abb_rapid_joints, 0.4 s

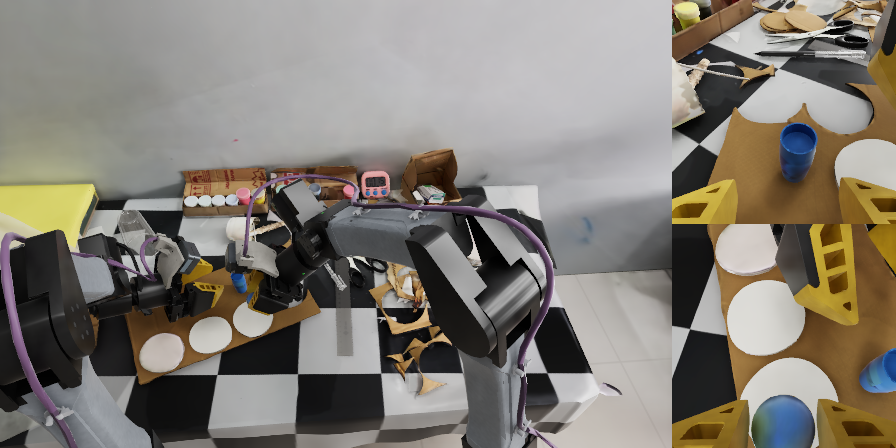R joints 36 111 74 -27 -40 -50, 290 114 84, -11 72 -69, 99 12 -3, 27. L joints 20 103 47 -16 66 70, 342 195 67, 43 -82 -38, -88 -47 2, 45. Camera -110 2 723, 66 -5 -75, -7 -100 0
T_ROB_R: MoveAbsJ [36.3,111.4,74.5,-26.7,-40.1,-50.2], vmax, fine, tool0;
T_ROB_R: g_MoveTo 27.1;
T_ROB_L: MoveAbsJ [20.2,103.4,46.9,-16.1,66.3,69.9], vmax, fine, tool0;
T_ROB_L: g_MoveTo 45.3;

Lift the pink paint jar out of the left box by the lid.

T_ROB_R: MoveAbsJ [36.3,116.3,70.1,-16.1,-39.8,-49.1], vmax, fine, tool0;
T_ROB_R: g_MoveTo 15.8;
T_ROB_L: MoveAbsJ [16.7,97.1,58.7,-28.9,62.9,64.2], vmax, fine, tool0;
T_ROB_L: g_MoveTo 46.3;
